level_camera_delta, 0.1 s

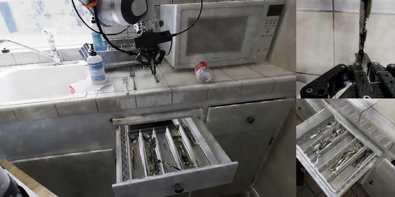R 12 260 697, 14 99 9, -98 15 -12, 10. Camera 311, -2 50 87, 100 4 0

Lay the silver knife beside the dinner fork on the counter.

R496516513500500500490
